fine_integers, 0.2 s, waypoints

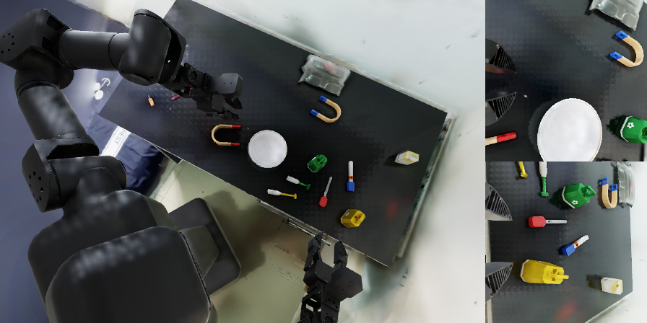R 405 -157 83, 66 44 -62, 53 -85 -3, 47. L 365 303 95, 47 -25 -85, -64 -76 -12, 23. Camera 228 19 808, 11 19 -98, 87 -49 0
40477,-15675,8346,-25089,-6963,-12060,4742,36501,30315,9469,27558,-10561,8402,2286

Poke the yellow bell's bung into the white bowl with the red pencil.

40182,-18070,9431,-25373,-6767,-12553,5578,37024,31176,10572,26864,-11895,9887,2416
